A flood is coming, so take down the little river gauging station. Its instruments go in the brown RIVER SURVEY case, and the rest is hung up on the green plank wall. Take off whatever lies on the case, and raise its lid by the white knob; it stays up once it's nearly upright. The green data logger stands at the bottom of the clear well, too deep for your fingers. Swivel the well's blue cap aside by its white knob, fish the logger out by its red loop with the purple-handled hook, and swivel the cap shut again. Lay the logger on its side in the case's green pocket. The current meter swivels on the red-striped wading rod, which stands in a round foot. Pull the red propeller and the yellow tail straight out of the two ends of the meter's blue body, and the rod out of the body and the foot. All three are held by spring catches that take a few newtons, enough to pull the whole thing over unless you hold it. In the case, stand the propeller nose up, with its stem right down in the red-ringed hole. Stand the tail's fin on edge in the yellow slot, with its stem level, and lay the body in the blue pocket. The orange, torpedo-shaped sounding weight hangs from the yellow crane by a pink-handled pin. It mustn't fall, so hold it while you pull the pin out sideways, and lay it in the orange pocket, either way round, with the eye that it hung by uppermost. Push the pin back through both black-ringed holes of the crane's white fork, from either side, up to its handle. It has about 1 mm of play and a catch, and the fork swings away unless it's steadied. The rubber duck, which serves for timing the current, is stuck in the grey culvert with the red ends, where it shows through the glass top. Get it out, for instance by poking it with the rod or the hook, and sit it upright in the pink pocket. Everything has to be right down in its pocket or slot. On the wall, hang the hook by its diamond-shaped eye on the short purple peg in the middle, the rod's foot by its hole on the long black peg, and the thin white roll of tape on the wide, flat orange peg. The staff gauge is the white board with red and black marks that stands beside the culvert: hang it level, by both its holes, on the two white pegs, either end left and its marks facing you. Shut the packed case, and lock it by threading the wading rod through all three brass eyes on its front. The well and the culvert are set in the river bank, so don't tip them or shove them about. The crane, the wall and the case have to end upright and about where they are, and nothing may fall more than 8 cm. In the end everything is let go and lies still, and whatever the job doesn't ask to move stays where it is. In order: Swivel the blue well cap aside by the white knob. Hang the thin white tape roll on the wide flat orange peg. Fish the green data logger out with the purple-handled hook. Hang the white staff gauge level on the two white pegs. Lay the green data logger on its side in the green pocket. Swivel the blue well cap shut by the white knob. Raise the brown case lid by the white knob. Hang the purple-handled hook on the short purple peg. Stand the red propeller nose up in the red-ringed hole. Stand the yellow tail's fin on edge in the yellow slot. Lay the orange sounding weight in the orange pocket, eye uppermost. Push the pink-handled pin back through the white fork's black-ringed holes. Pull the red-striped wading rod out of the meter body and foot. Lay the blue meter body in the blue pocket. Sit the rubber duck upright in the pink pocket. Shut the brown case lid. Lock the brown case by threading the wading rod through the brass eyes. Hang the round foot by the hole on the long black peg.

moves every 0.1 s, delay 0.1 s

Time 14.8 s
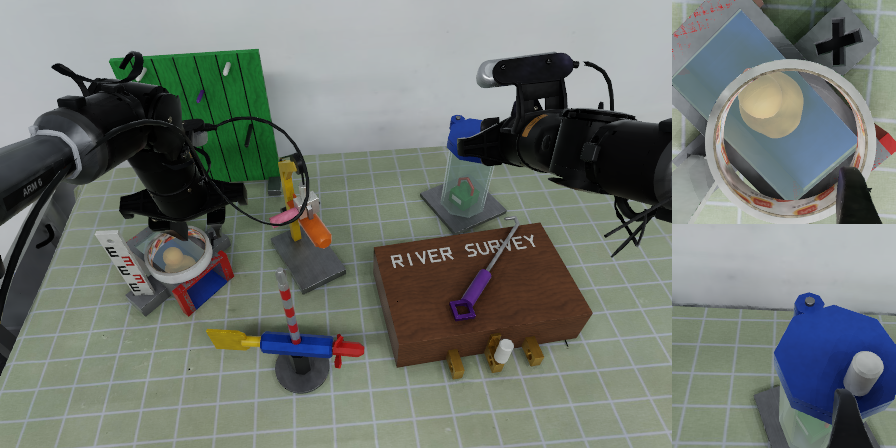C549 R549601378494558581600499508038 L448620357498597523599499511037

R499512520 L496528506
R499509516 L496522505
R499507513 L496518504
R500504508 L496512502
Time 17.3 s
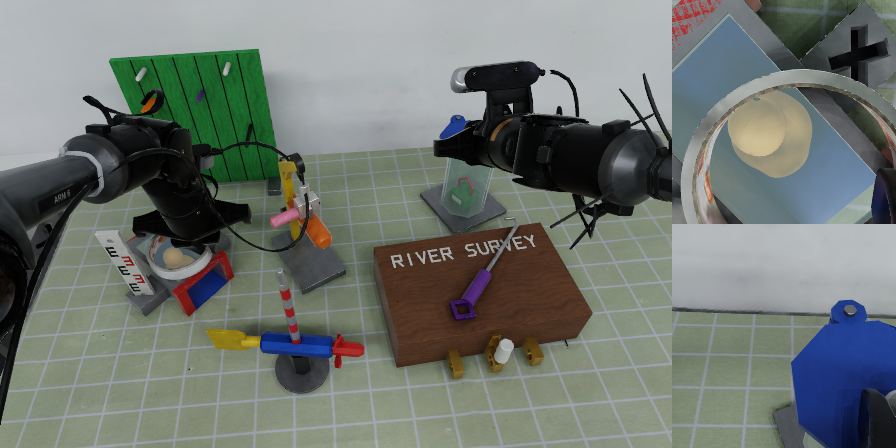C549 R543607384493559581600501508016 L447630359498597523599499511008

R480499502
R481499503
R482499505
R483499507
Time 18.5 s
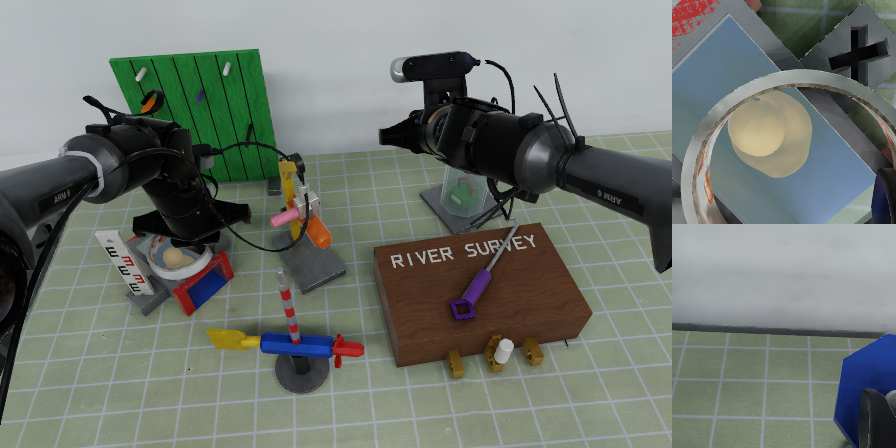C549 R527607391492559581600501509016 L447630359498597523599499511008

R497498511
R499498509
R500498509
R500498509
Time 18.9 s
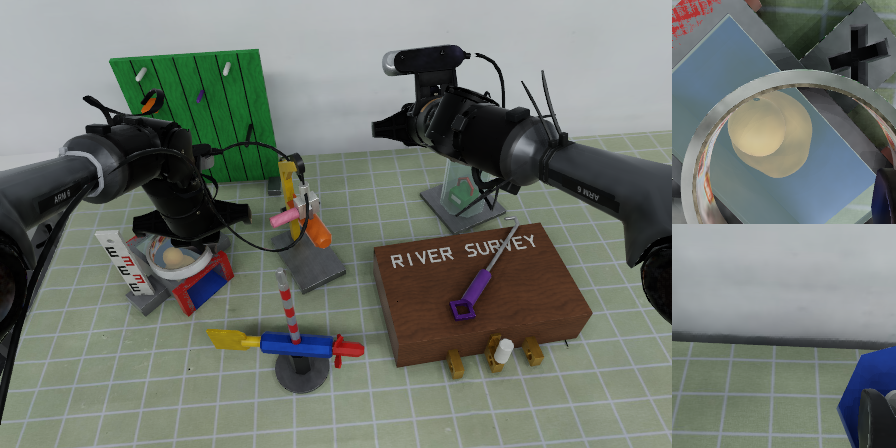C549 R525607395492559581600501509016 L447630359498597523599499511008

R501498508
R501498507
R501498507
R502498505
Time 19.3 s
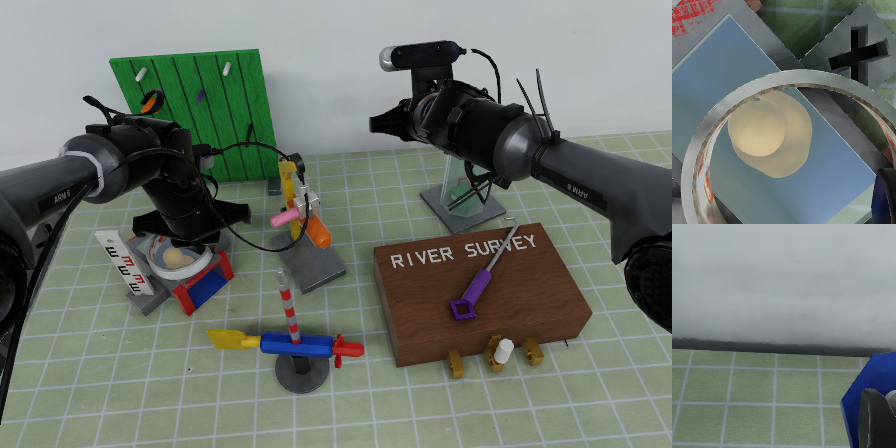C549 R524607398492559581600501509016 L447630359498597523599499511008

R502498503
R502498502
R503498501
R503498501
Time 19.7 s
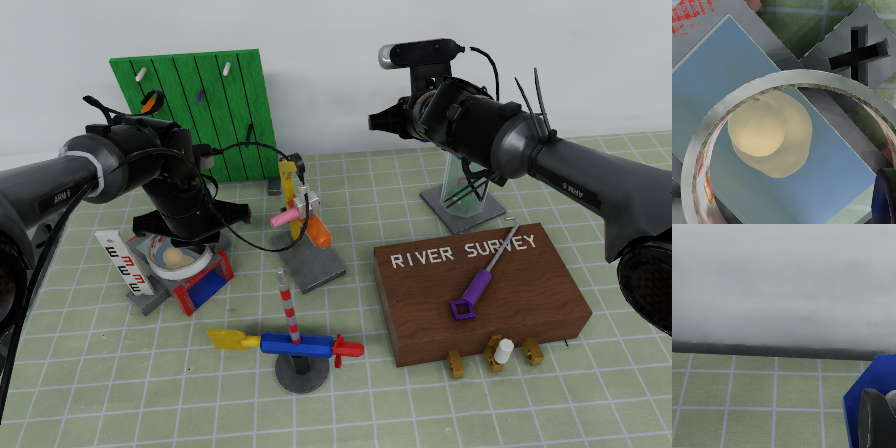C549 R524607398492559581600501509016 L447630359498597523599499511008

R503498501
R503499501
R502499501
R502499500
R502499500
R502499500
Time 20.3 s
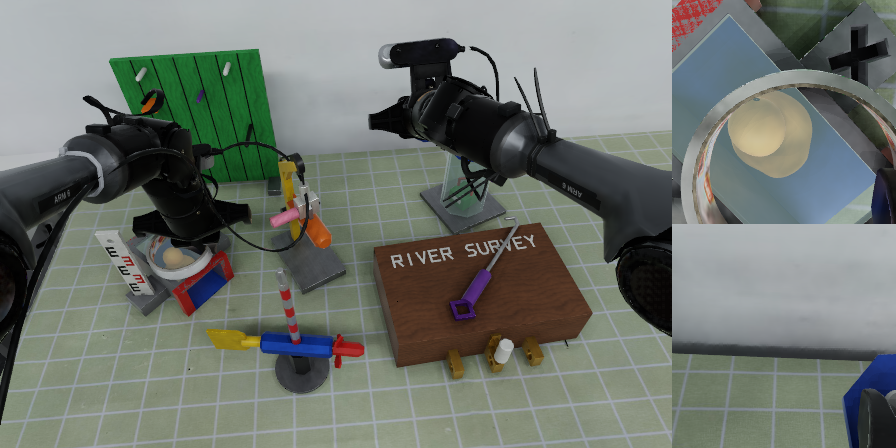C549 R524607398492559581600501509016 L447630359498597523599499511008

R502499500
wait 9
R500499500501500500523
R500499500501500500523
R500500500500500500518
R496504498
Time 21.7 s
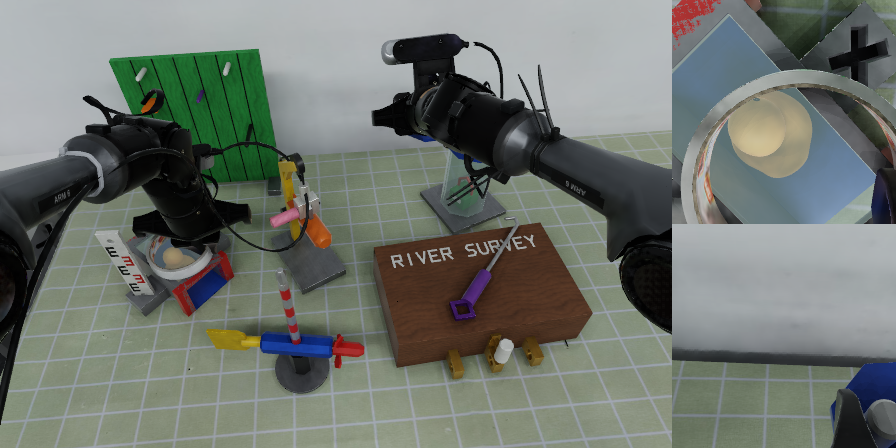C549 R526605399494557582600500508037 L447630359498597523599499511008

R494506498
R494506498
R496505498
R496494493
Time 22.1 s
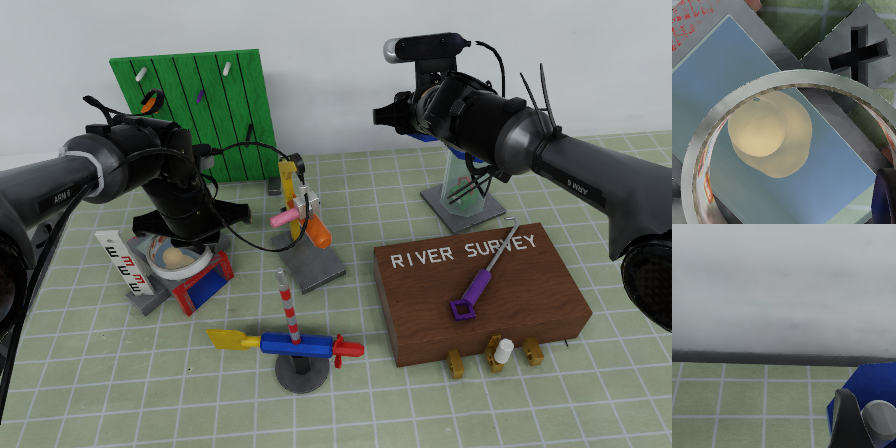C549 R526605399494558581600500507038 L447630359498597523599499511008

R496484487500498500500
R497479481499495496500
R498477478498493493500
R498487477496489488500
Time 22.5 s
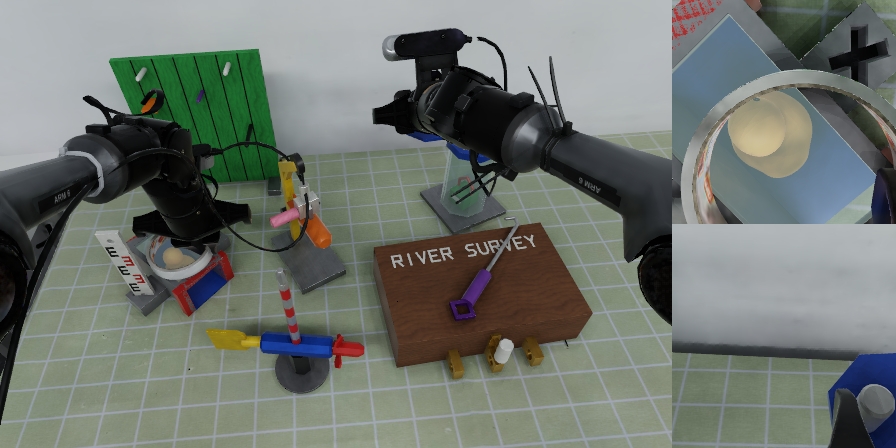C549 R525601395492559580599498511038 L447630359498597523599499511008

R499497477495487484500
R499504477494485482500
R499506476494484481500
R499505476495483481500
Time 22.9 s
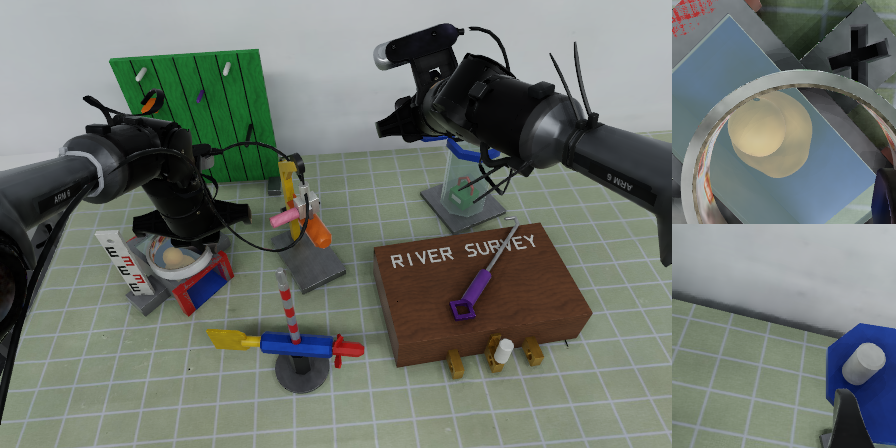C549 R525600389492565576596484524038 L447630359498597523599499511008

R499504476495483482500
R499504476495483482500
R499505476495483482500
R500505475495482482500
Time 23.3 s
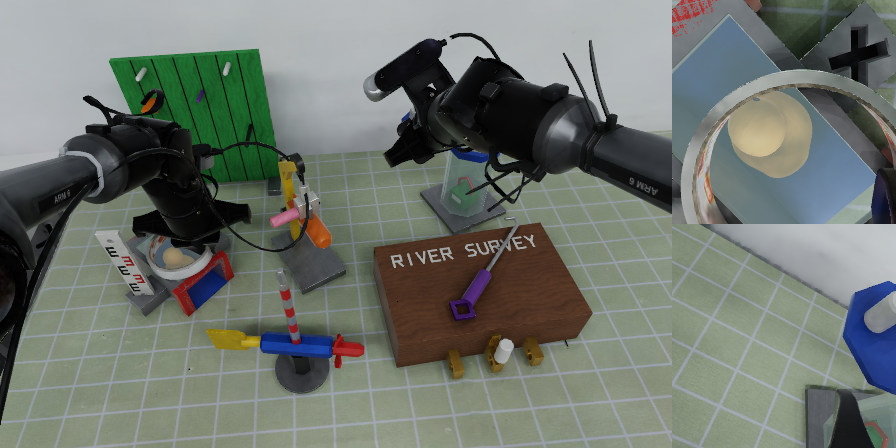C549 R525602381492571569584468543038 L447630359498597523599499511008

R500505475494482482500
R501505475494482483500
R501506475495482483500
R502506476495482483500
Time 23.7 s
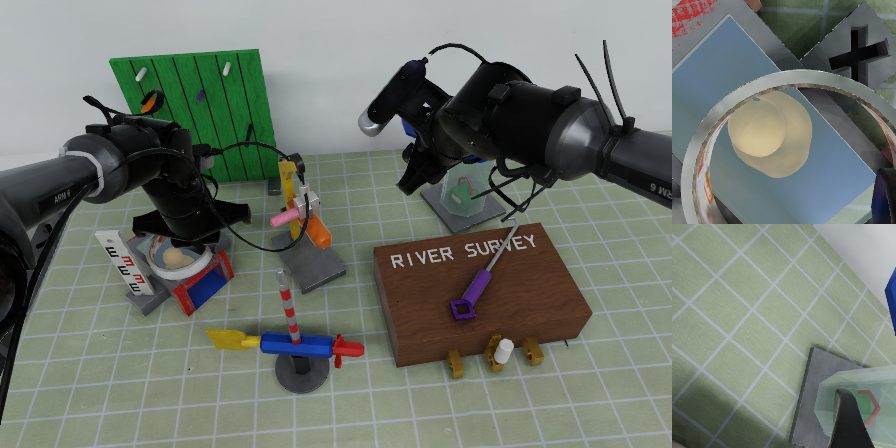C549 R525604374493578563566456561038 L447630359498597523599499511008

R502506476495482483500
R502506476495482483500
R502506475494482483500
R503506476494482484500
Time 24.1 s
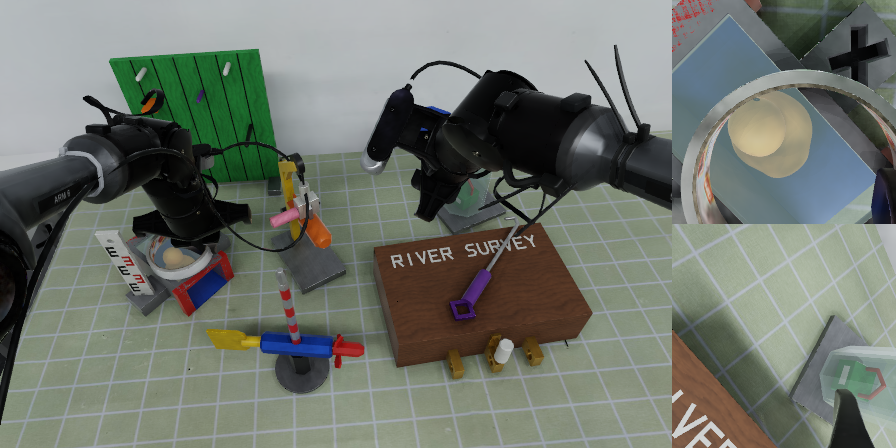C549 R526606366496582556543450575038 L447630359498597523599499511008

R503506476494481484500
R504507476494481484500
R504507476494481484500
R504506476494481484500
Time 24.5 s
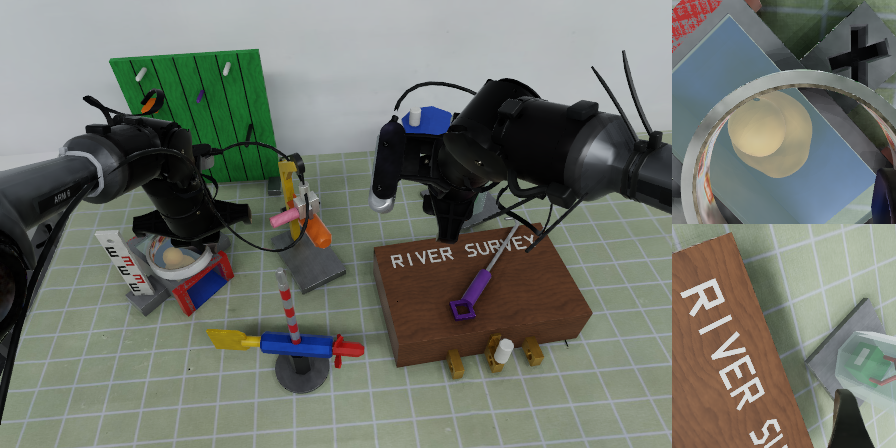C549 R527609359500587550517451585038 L447630359498597523599499511008

R504506476494481485500
R505506476494481485500
R505507476494481485500
R505507477494481485500
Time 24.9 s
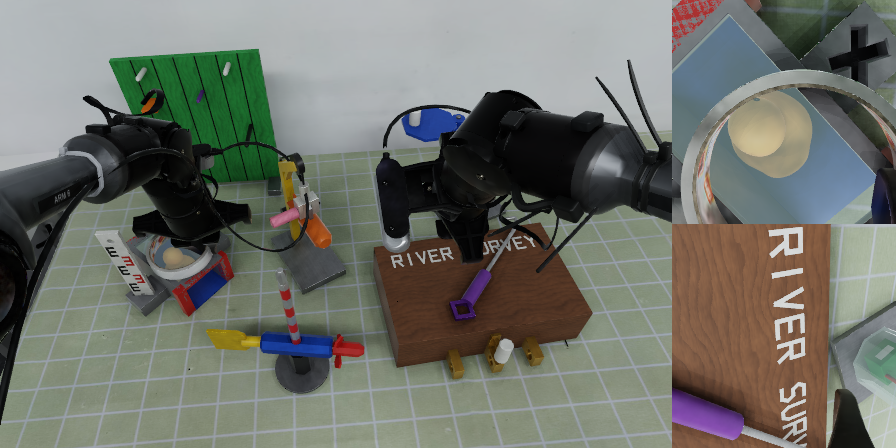C549 R528611352505589544490456589038 L447630359498597523599499511008

R505507477494481485500
R506507478494481484500
R506506478493480484500
R507506479493480484500
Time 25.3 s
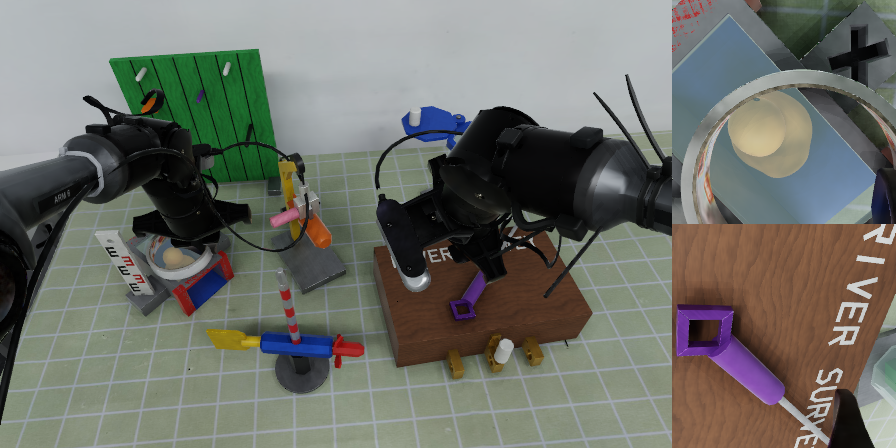C549 R529613345511591539465466587038 L447630359498597523599499511008

R507506479494480484500
R507506479494480485500
R507505481494481485500
R506503487496487489500
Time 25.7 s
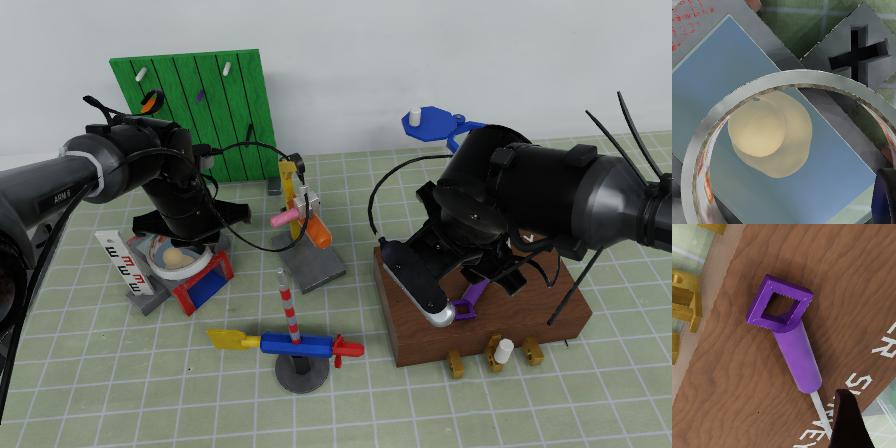C549 R531616338517592535440481578038 L447630359498597523599499511008

R506502489496489490500
R506502490497490491500
R506502489497489491500
R505502490497490492500
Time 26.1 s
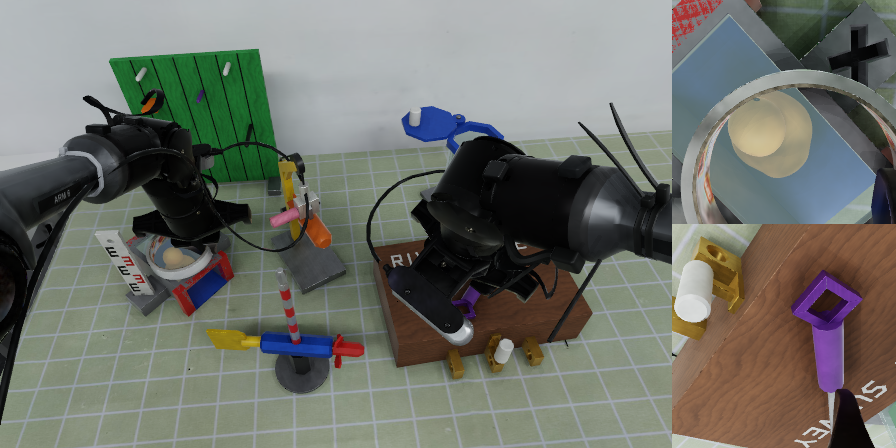C549 R532616335521592534431489571038 L447630359498597523599499511008

R505501491497490492500
R505501491497491492500
R506501491497491492500
R505501494498494495500
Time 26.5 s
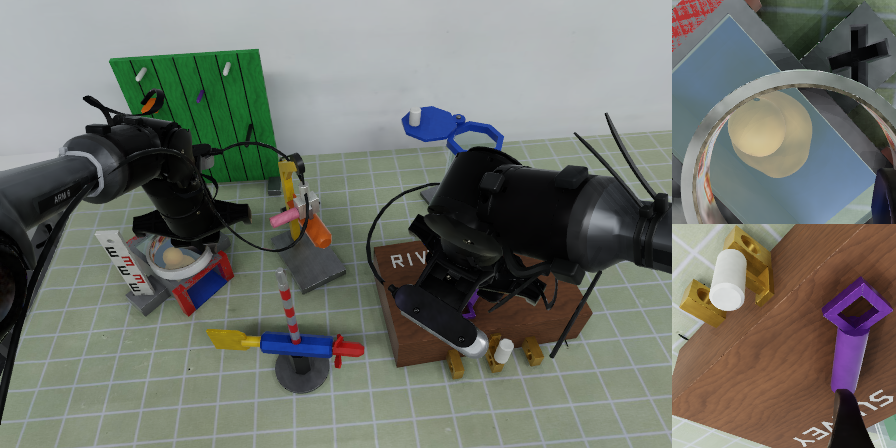C549 R532617332524591533423498563038 L447630359498597523599499511008

R504500496499497497500
R503499498
R502499498
R502499498
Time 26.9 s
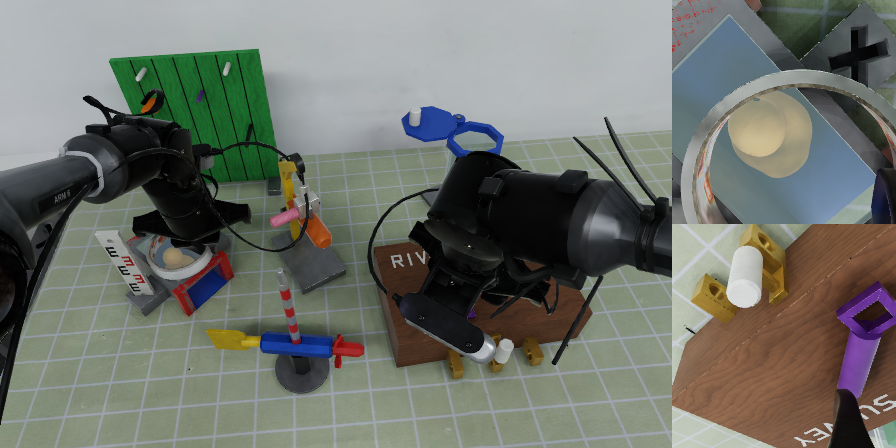C549 R533617332525591533421499561038 L447630359498597523599499511008

R502499498
R502500499
hold
hold
hold
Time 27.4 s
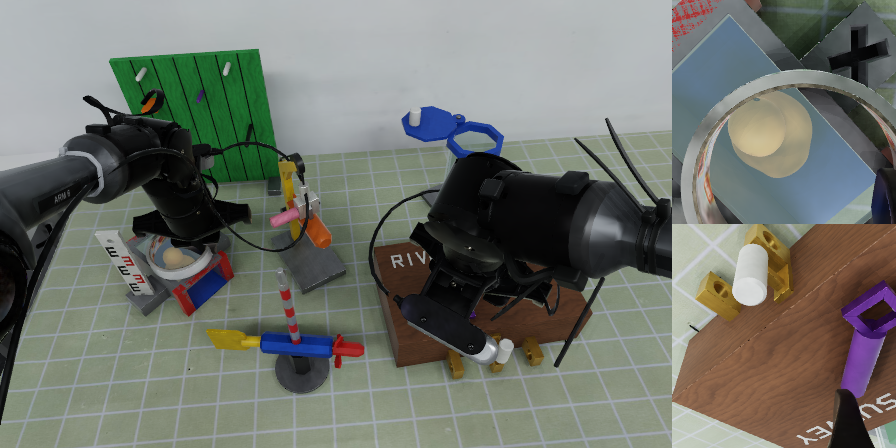C549 R533617331526591533421500561038 L447630359498597523599499511008

hold
R501508504499500498500 L500490500
R503517508497500496500 L500480500
R505525510497500496500 L500469501501500499493
R506529512497500496500 L500458504503500499493
R505525512 L498460511510499497493
R504522511 L496467516515498495493
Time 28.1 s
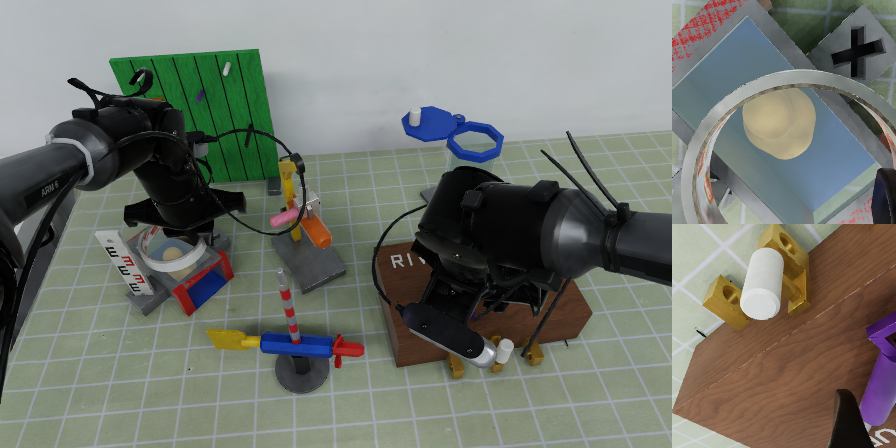C549 R536625333531591529421508561038 L446622359498597523599499512008

R502515508 L494475522520497493493
R501510505 L492481527523497493493
R500506504 L492482529525496493493
R500505503 L492481530526496493493
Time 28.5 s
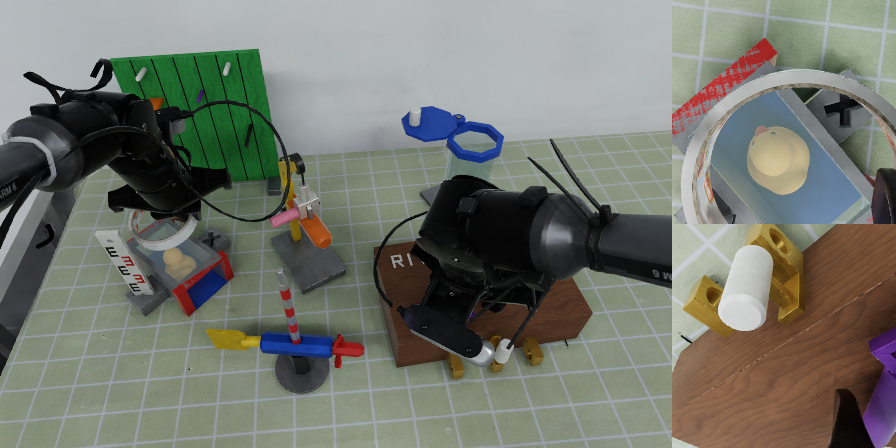C549 R536627335530591530420507560038 L443617365503590543598490516008

R500505502 L493478529527496493493
R500504502 L493477529528495493493
R500502502501501501462 L493475528528495493493
R500501501501501501462 L493474528528494494493
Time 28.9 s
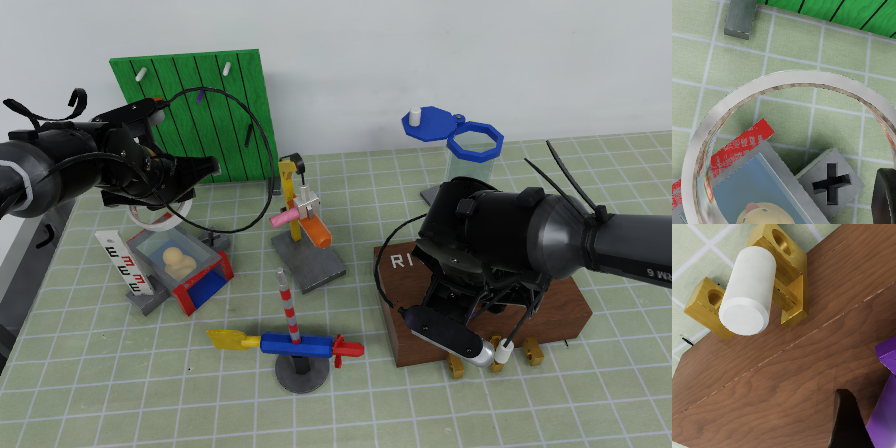C549 R536628335531591529421507560023 L441614373506576565596478517008

R500501500500500500477 L493474526527494494493
R500501500500500500485 L493474525527493495493
R500501500500500500485 L494474523528493495493
R500501500500500500485 L495475522528493496493
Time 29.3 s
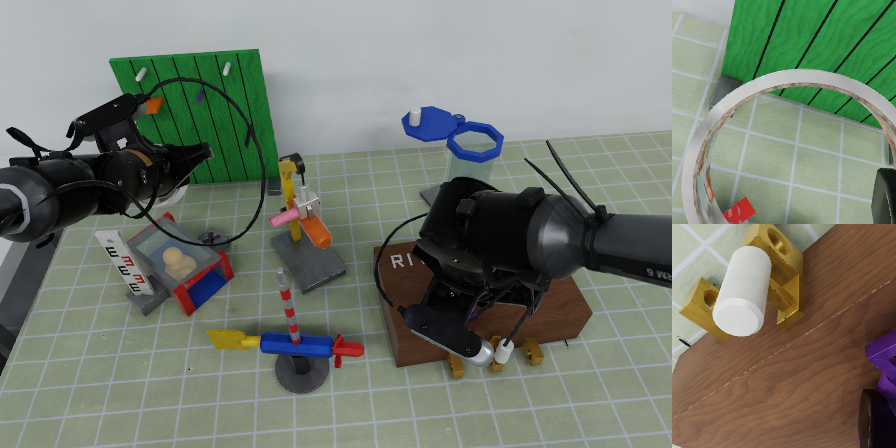C549 R536628335530591530421507561016 L439609380505555583593466516008

L494477520527492497493
L495479517525492497493
L498483512519494498493
L499484510518495498493
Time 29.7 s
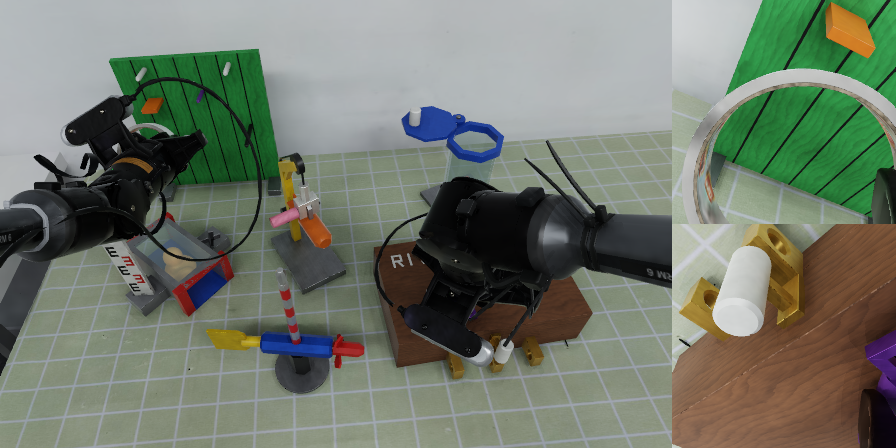C549 R536628335530591530421507561016 L436604386499533594590459515008

L499485508517495499493
L499485508517495498493
L498485507518494498493
L498485506518494497493
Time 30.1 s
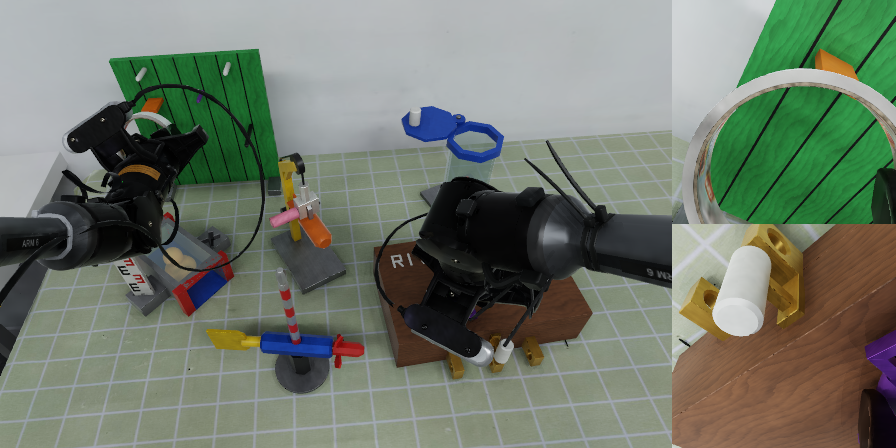C549 R536628335530591530421507561016 L436602388495520598589456513008

L499486505518494498493
L500487504518494498493
L500487503518495498493
L500488502513496498493
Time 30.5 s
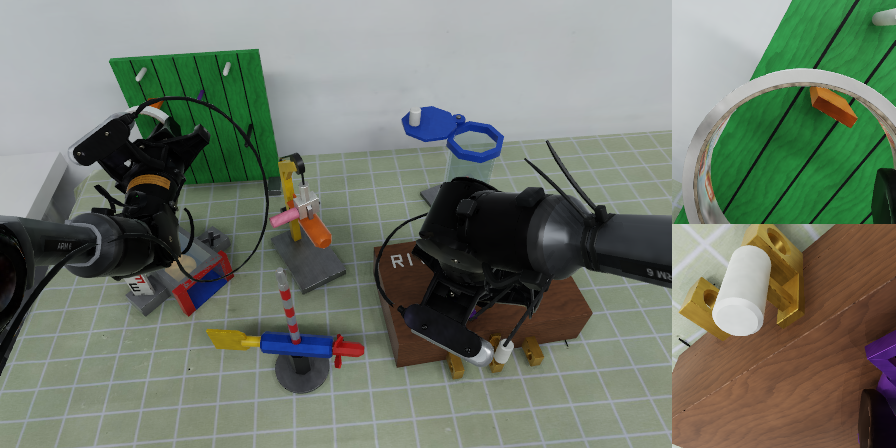C549 R536628335530591530421507561016 L435601390490503599587452511008

L500487501509498499493
L501487501506499499493
L502488501505499499493
L502489502504499500493
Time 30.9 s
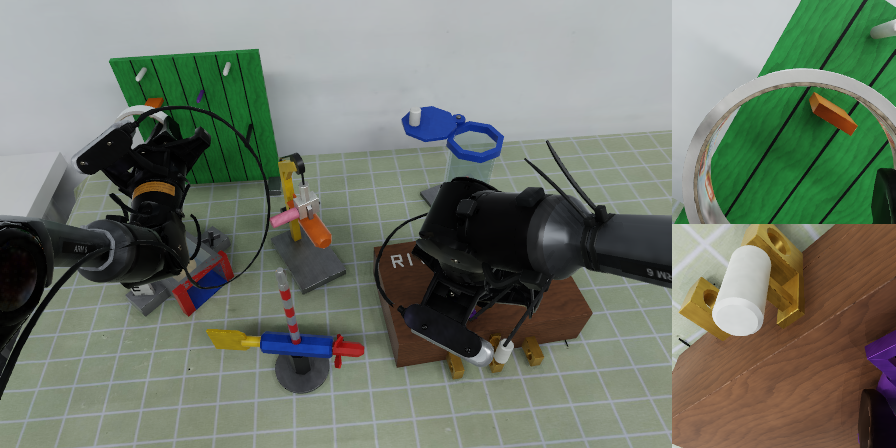C549 R536628335530591530421507561016 L435601390487497599586451510008

L502490502504500500493
L501491501503500500493
L500495501
L500497500
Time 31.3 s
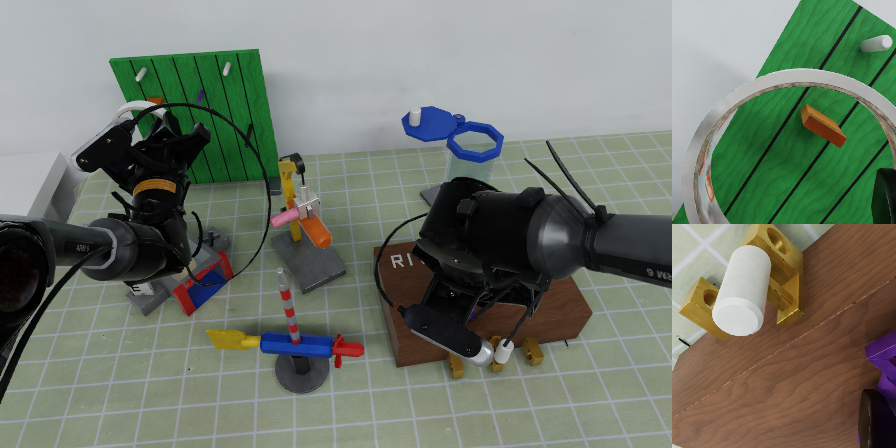C549 R536628335530591530421507561016 L435599390487495599586450509008

L501498500
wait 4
R500490500 L499501500
R499481500 L499503500
R500470501500502502490 L499504503501501500493
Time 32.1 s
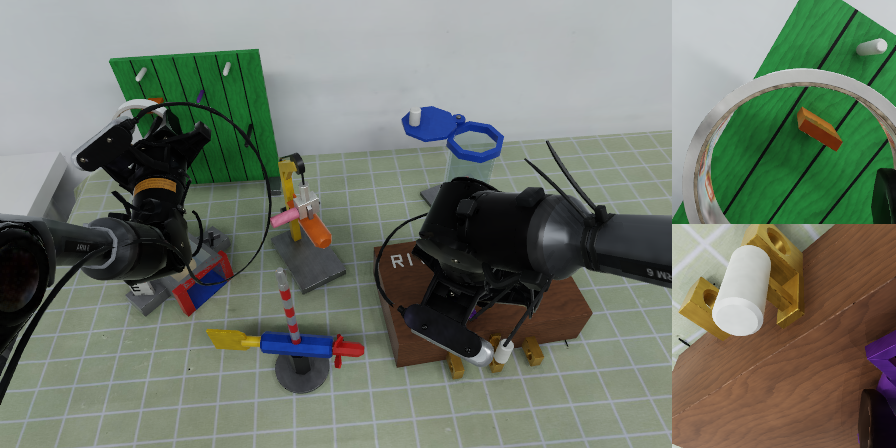C549 R536628335530591530421507561016 L435598391487494599586450508008

R499460503501503504490 L500505507
R499457506501508510490 L501506515
R500460509501511514490 L500505522
R499464511501514517490 L499505526
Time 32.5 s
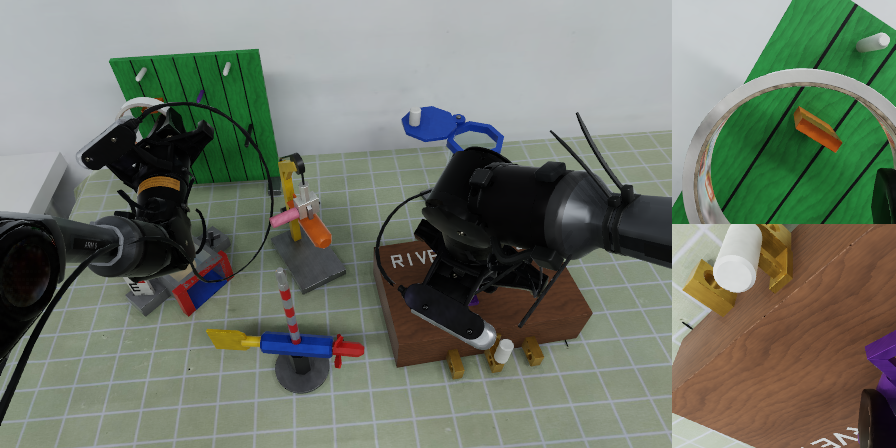C549 R536621337527592528424503564016 L436599393487492599586449507008

R498465512501515519490 L497508527
R497465512501516520490 L497511523
R497465513501516521490 L497514519497501502493
R497465514501516521490 L498514511498501502493
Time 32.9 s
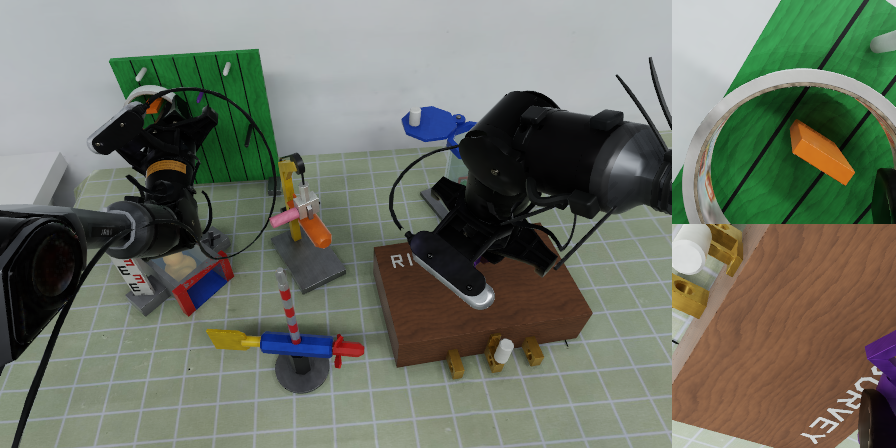C549 R536613342512596525438488578016 L436600402488491599585448506008

R496464514501516521490 L499514506498501502493
R496464514501516521490 L499511503
R495464514501516522490 L498506502
R495465515501516522490 L498503501
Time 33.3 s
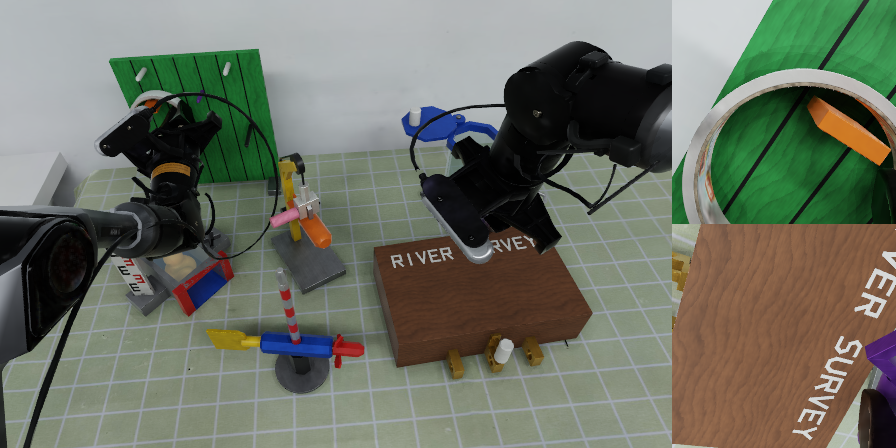C549 R537608346499597524455478586016 L436603404488493599586449506008

R495466515501515522490 L498501501
R495464517501515522490 L498502500499500501521
R494463518502515522490 L498502500499500501521
R494462520502515523490 L498502500499500501516
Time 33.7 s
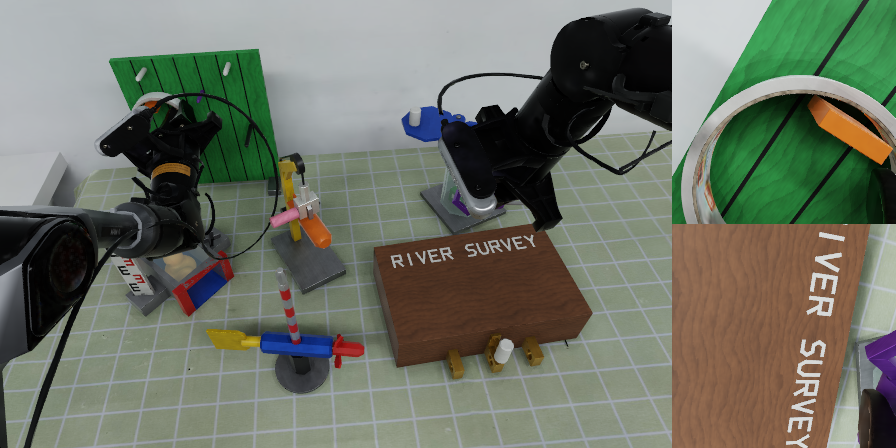C549 R537602351483596524477472593016 L436603404488493599586449506019

R494463520502514523490 L499502500
R495462521503514523490 L501500489
R495462521503514523490 L503499478
R496462520503514521490 L503493466499501502500
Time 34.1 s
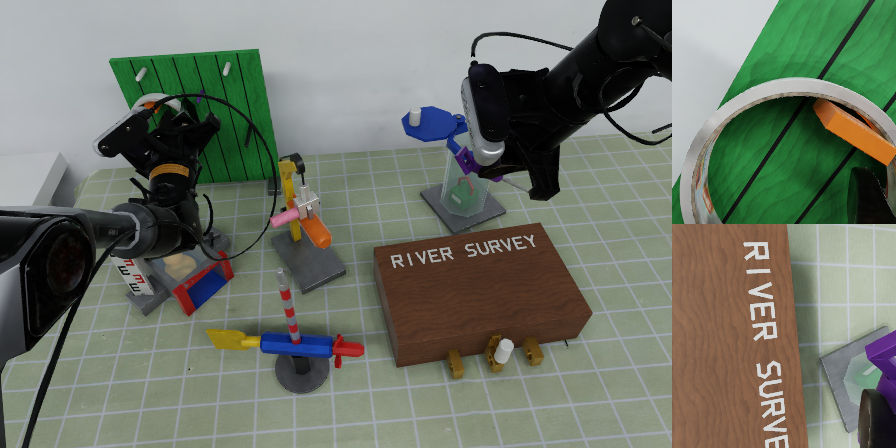C549 R538595358467590529500469595016 L436604402488494599586449507028

R496462519502513520490 L501487459499502503500
R496467515502509517490 L502486465499502503500
R497468514503508516490 L501483465498503505522
R497469514503508516490 L500482463496504507522
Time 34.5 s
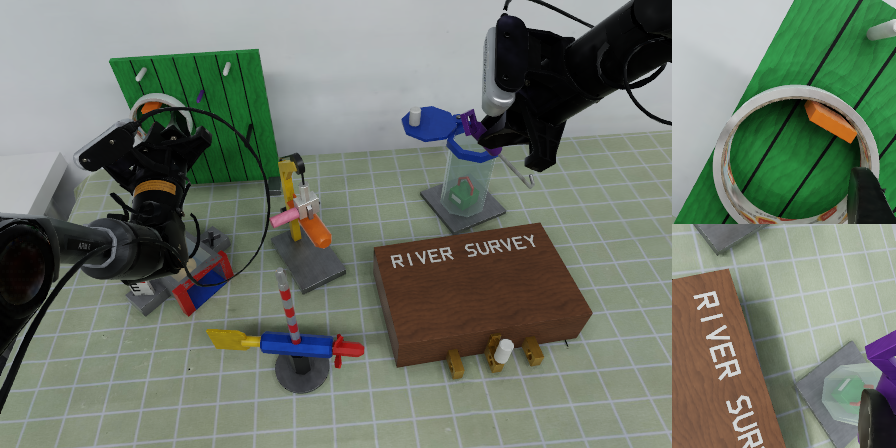C549 R539588364455582535521471594016 L435599390490495599588453506038

R497467515503508516490 L500482460494505509512
R497466516503509516490 L499487458493505510500
R497466515503509516490 L499493456492505511500
R498466515503508516490 L499497455492505511500
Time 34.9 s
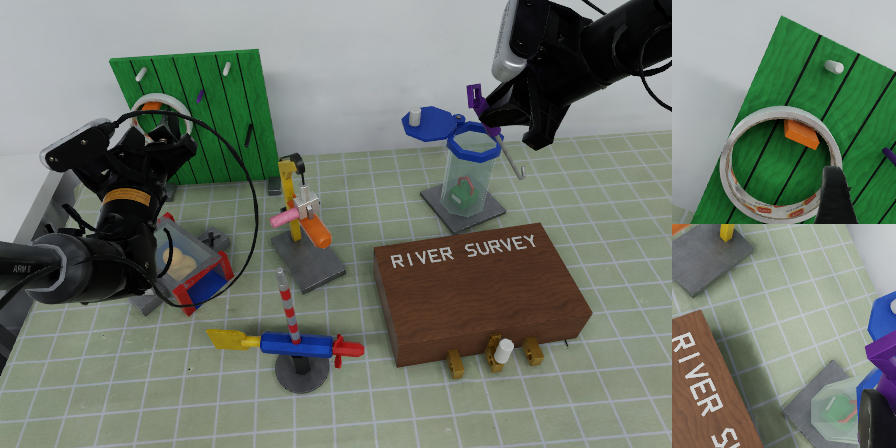C549 R539584368449576540533475591016 L435593379496498600592461503050

R498466516503508517490 L499503454492505511500
R498466516503508517490 L500508454492505510500
R498466516503508517490 L500512454492505510500
R498466516504508517490 L498518455491504509500
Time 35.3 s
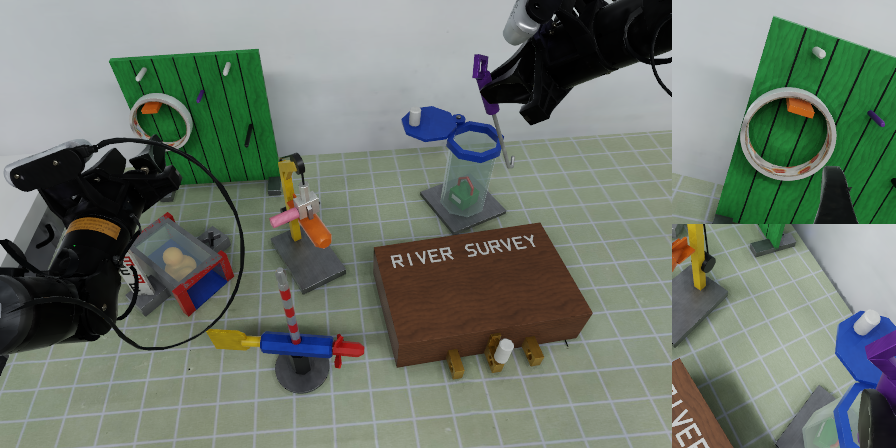C549 R540579373442568546546481587016 L434592365501505600596472500050

R498466517504508517490 L496522456491503508500
R498466517504508516490 L495524458491502507500
R498466517503507516490 L493528461490501507500
R499467517503507517490 L491532464490501507500
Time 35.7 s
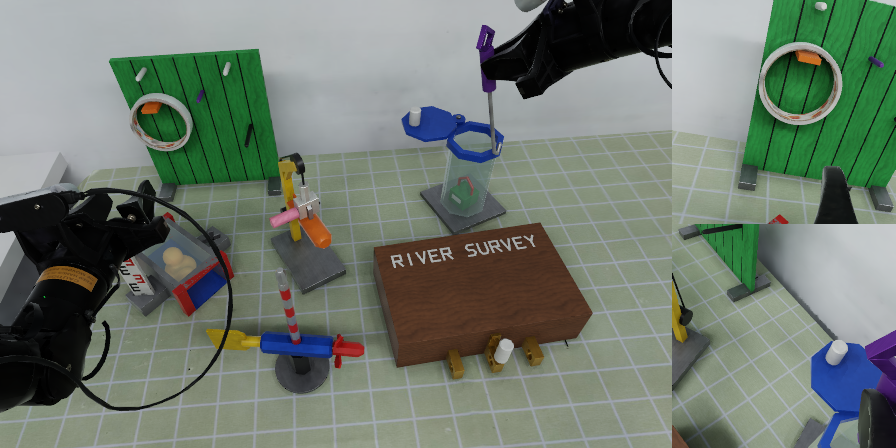C549 R541575379438558552558489581016 L432597351504513599598480499050

R499467516503507517490 L489534466489500508500
R499473513504506514490 L488536470489500508500
R498478509504504511490 L488534476490500508500
R498482506504502509490 L489531481490500507500
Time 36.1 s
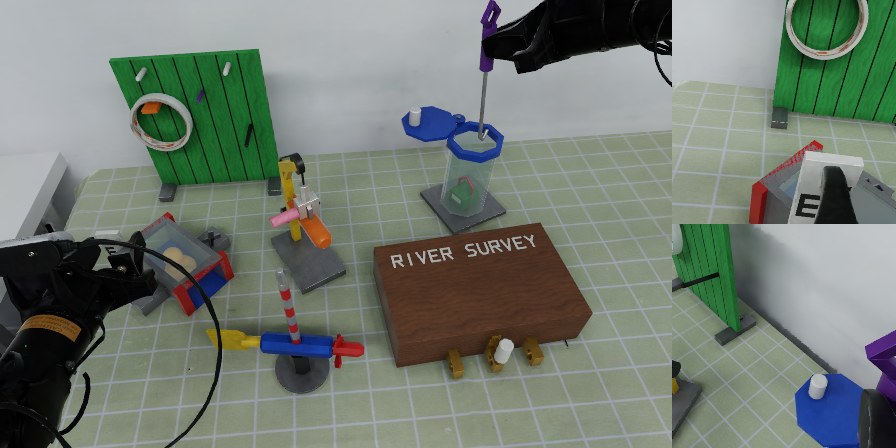C549 R542572385435549558566498575016 L428607341502524597599489500050

R498486503503501507490 L492529484491501505500
R498487501503500505490 L495521488493500503500
R497489499503500503490 L496520490494500502500
R496490498504499502490 L496518491494500502500
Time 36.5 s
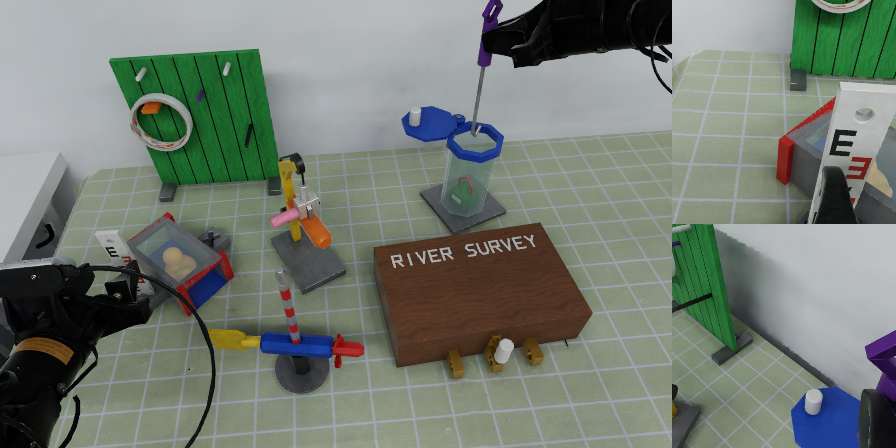C549 R542572387434545560568503573016 L426613338501532595600495500050

R495490497504498502490 L496518491494500502500
R494488497504498502490 L497516491495501502500
R494486497504498502490 L498516491495501502500
R494487497504498502490 L498515492495500501500
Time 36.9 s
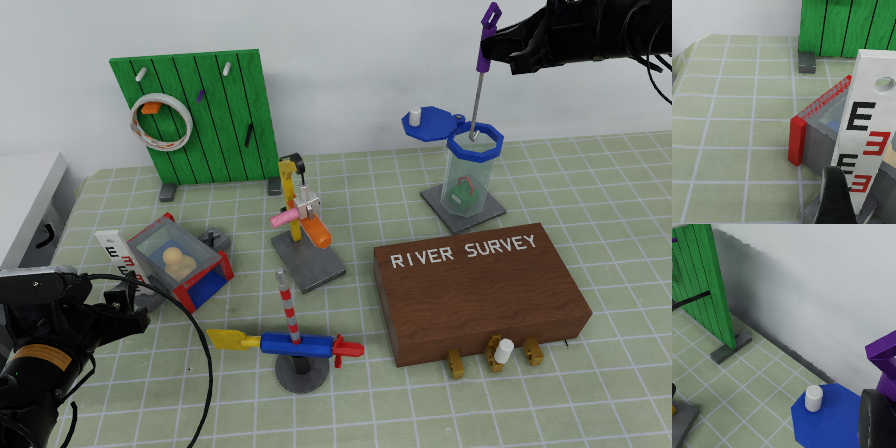C549 R543574387434545560569503573016 L424617336501535594600497500050

R494487496504498501490 L498514492495500501500
R494487496504498501490 L497514492495500501500
R494485496504498501490 L498512493496500501500
R494483496504498502490 L500510493497500500500
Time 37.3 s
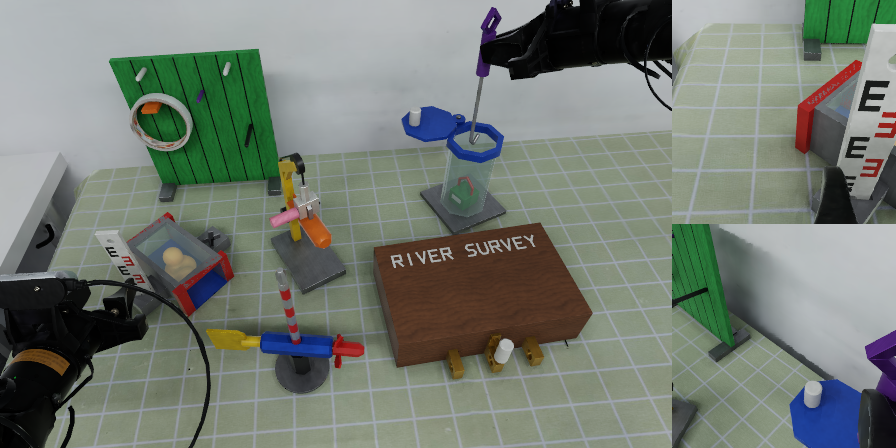C549 R543576387435545561569503572016 L423619336500538593600499500050

R494482496504498502490 L501508494
R494482496504498502490 L501507494
R494481496504498501490 L501506495
R495483497504498501490 L501506495
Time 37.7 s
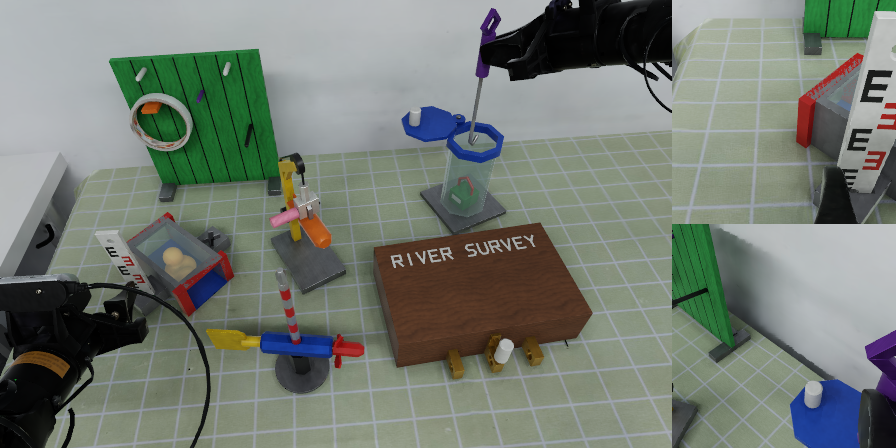C549 R543576387434545561569503572016 L423620335500539592600500500050

R496485497503498501490 L501505496
R497489498503498501490 L501503497
R498493498
R499497499
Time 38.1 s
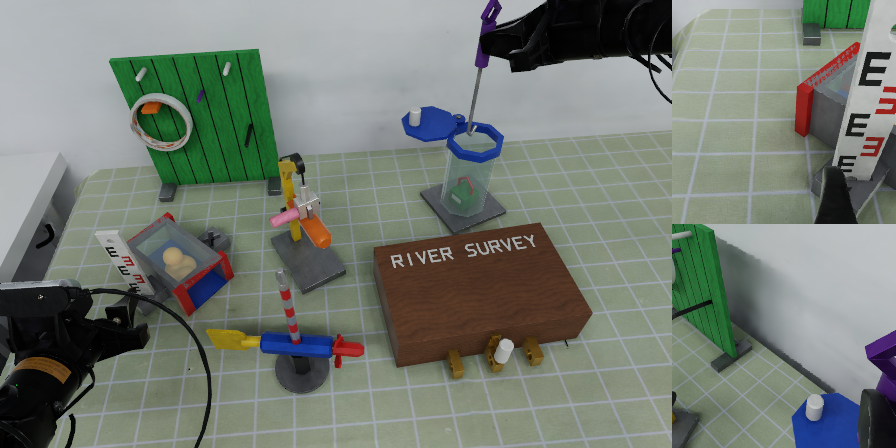C549 R542572386433542561568502573016 L423621334501540592600499500050

hold
hold
hold
hold
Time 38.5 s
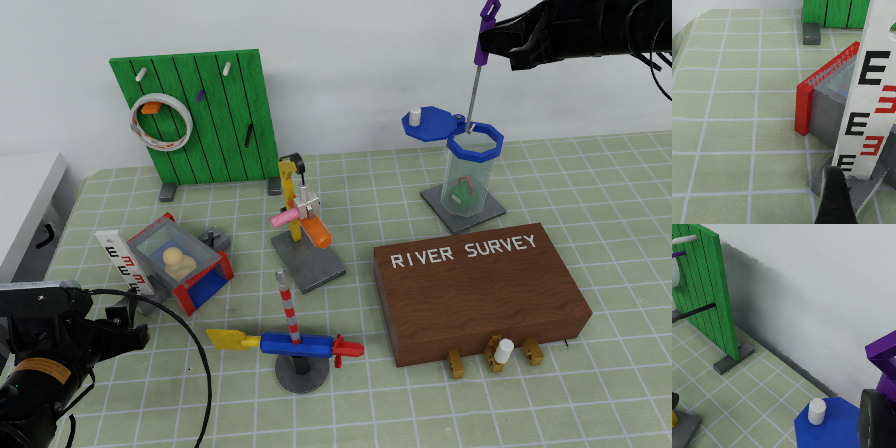C549 R541572386433542561568501574016 L423621334500540592600499500050

R500509500 L500502508
R499516499 L500503516
R500529499 L500505525
R501538500 L500505532503500501500
R501540501 L500506531
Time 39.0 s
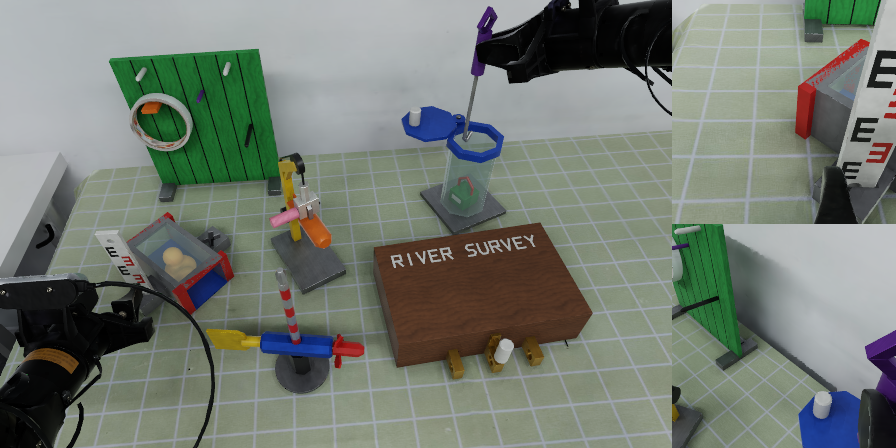C549 R541576385432541560567501575016 L423624338500541591600499500050

R500540501 L500505529
R500539501 L499502524
R499540500 L500501520
R500537500 L500499513
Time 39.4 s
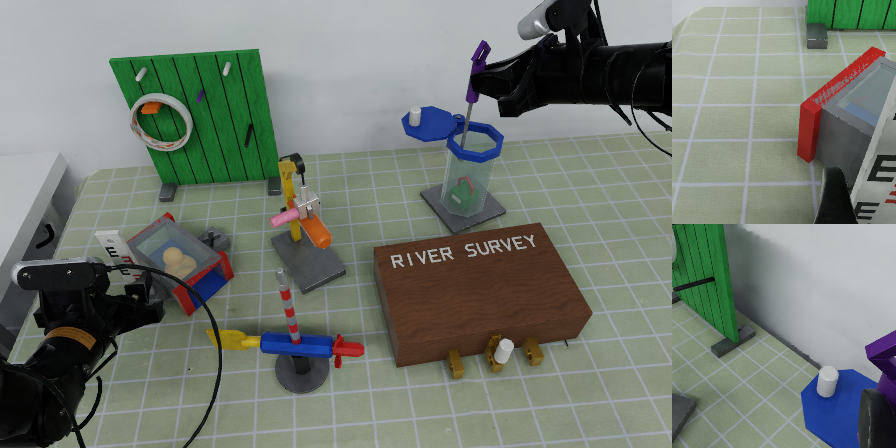C549 R541585385432540561567500574016 L423627345500540592600500501050

R500533500 L501498508
R500530500 L501497506
R500529500 L501496506
R500528499 L501495506
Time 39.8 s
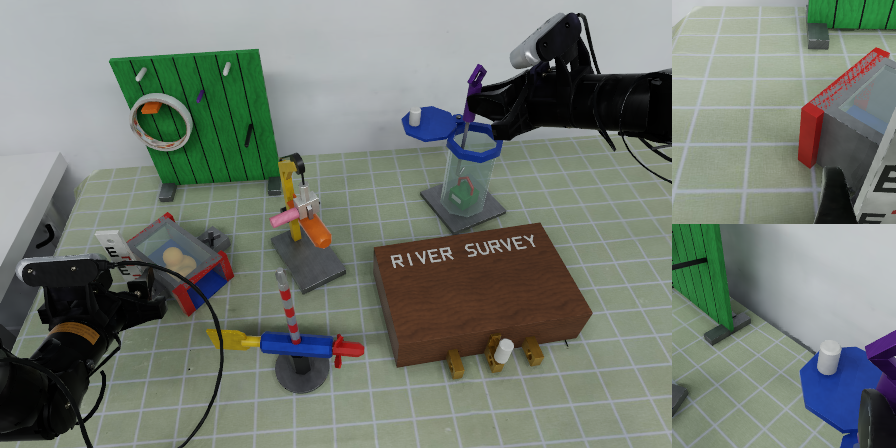C549 R541593385433540562568500574016 L423628347500540592600500501050

R500526499497501499490 L501495505
R500521499497501499490 L501496504501501500460
R500516499 L500497502500500500460
R500513498 L500498501500500500464
